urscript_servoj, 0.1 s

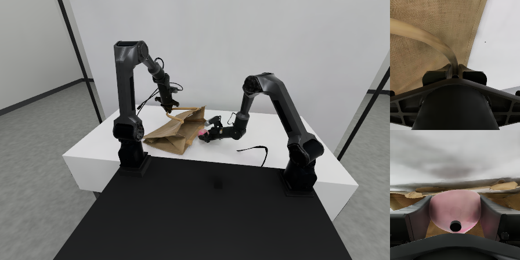R joints 34 138 -50 -19 -55 3, 316 59 44, 46 76 -47, -86 52 0, 56. L joints -7 107 -64 8 31 2, 400 283 137, 33 3 -94, 21 97 10, 12. Camera -482 -23 577, 84 14 -53, 17 -99 0
servoj([0.5986, 2.4090, -0.8748, -0.3257, -0.9555, 0.0501]) # right
rq_move(112) # right
servoj([-0.1153, 1.8630, -1.1098, 0.1395, 0.5451, 0.0424]) # left
rq_move(224) # left

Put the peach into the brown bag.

servoj([0.5249, 2.4019, -0.8349, -0.4861, -1.0782, 0.0539]) # right
rq_move(129) # right
rq_move(242) # left
